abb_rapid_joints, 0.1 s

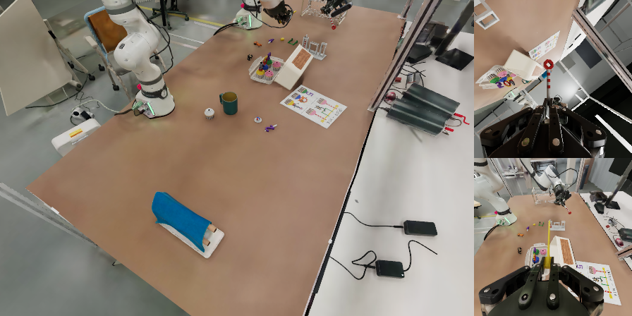R joints 14 -5 18 -121 51 132 -84, 463 -96 365, 4 68 -74, 100 -7 -1, 17. L joints -30 26 38 -119 -93 81 -1, 568 306 275, 5 -99 -9, 77 -2 64, 8. Camera 861 -1148 858, -32 50 -81, 86 50 -3
T_ROB_R: MoveAbsJ [13.7,-4.8,18.2,-121.1,50.9,131.8,-83.8], vmax, fine, tool0;
T_ROB_R: g_MoveTo 16.9;
T_ROB_L: MoveAbsJ [-30.5,25.6,37.7,-118.7,-93.2,80.9,-0.6], vmax, fine, tool0;
T_ROB_L: g_MoveTo 7.6;

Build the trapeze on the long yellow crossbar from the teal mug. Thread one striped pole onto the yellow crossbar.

T_ROB_R: MoveAbsJ [13.7,-4.9,18.2,-121.5,51.6,131.9,-84.3], vmax, fine, tool0;
T_ROB_R: g_MoveTo 0.1;
T_ROB_L: MoveAbsJ [-30.5,25.5,37.7,-118.8,-93.2,80.9,-0.2], vmax, fine, tool0;
T_ROB_L: g_MoveTo 0.5;
